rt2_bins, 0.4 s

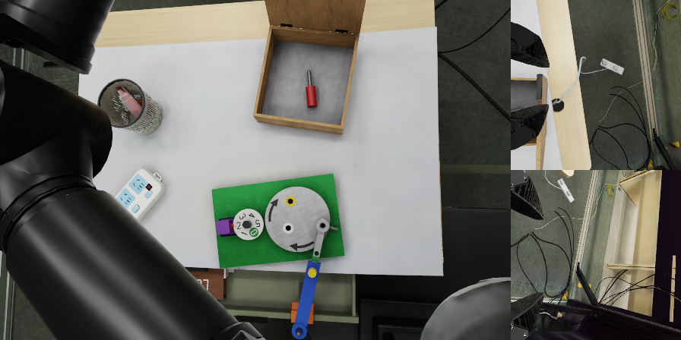R 486 -335 195, 79 22 -57, 27 -96 0, 92. L 549 312 265, 32 -5 -95, -15 -99 1, 49. Camera 147 216 865, 10 17 -98, 3 -99 -17

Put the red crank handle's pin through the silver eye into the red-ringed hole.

0 128 128 128 128 128 128 0 100 136 157 133 118 96 118
